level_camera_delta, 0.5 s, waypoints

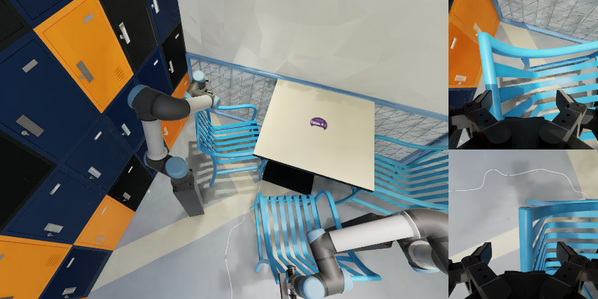R 307 1153 -70, 0 100 0, -1 0 100, 85. L -155 1132 1085, -1 94 33, 100 3 -5, 85. Camera 1270, 0 87 49, 100 0 0

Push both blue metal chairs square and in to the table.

R500500500 L421523531505476498500
